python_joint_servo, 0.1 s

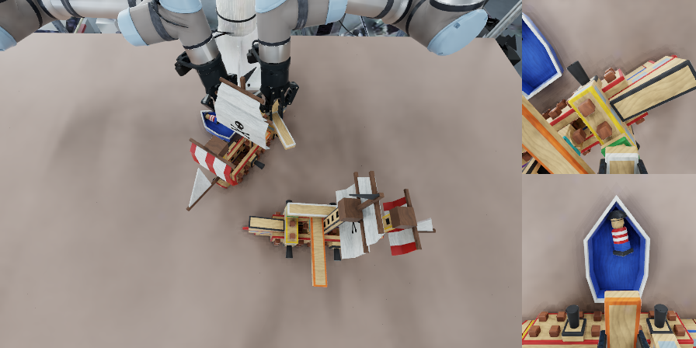R joints 17 -60 109 -77 92 207, 322 -34 121, 20 27 -94, -80 60 0, 31. L joints -18 -126 -111 -75 -87 83, 350 103 132, 25 8 -96, -33 94 0, 31. Camera 803 7 704, -42 7 -91, 6 100 5
right.servo_j([0.291, -1.056, 1.894, -1.341, 1.609, 3.613])
right.gripper.move(0.031)
left.servo_j([-0.319, -2.203, -1.942, -1.314, -1.516, 1.454])
left.gripper.move(0.031)

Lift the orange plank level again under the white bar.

right.servo_j([0.294, -1.051, 1.893, -1.345, 1.612, 3.610])
right.gripper.move(0.000)
left.gripper.move(0.000)
